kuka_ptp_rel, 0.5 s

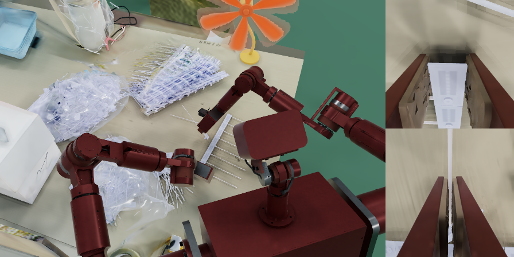R joints -7 93 45 -48 55 78 -4, 538 -13 60, 10 45 -89, 62 -73 -30, 1. L joints -33 91 35 -102 -76 46 114, 387 56 17, 20 -19 -96, 70 72 0, 19. Camera -138 226 1161, 52 -16 -84, -29 -96 0

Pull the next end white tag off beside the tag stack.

R: PTP_REL {A1 0.84, A2 3.97, A3 -1.23, A4 6.29, A5 0.08, A6 -2.32, A7 -16.12}
R: GRIP(0.0)
L: GRIP(11.1)
